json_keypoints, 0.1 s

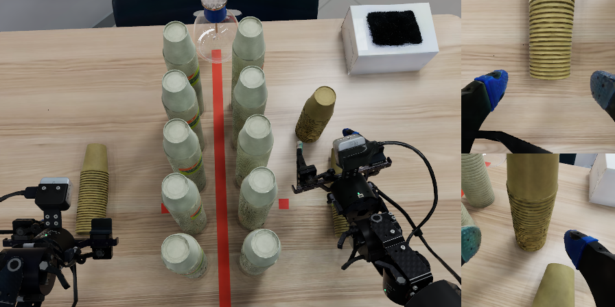R 384 -185 90, 91 22 -36, 24 -97 0, 77. L 256 234 75, 43 -1 -90, -4 -100 -1, 77. Camera 131 -12 818, 31 -2 -95, -5 -100 0
{"right": {"points": [275.5, -211.2, 133.7, 372.7, -137.5, 90.6, 395.6, -231.6, 90.3]}, "left": {"points": [205.2, 235.1, 183.0, 254.5, 185.2, 74.2, 258.3, 282.2, 74.8]}}

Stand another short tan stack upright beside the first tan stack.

{"right": {"points": [258.7, -225.7, 158.5, 342.0, -150.6, 93.8, 366.3, -244.9, 89.0]}, "left": {"points": [205.1, 235.0, 183.0, 254.4, 184.5, 74.2, 258.3, 282.8, 74.8]}}
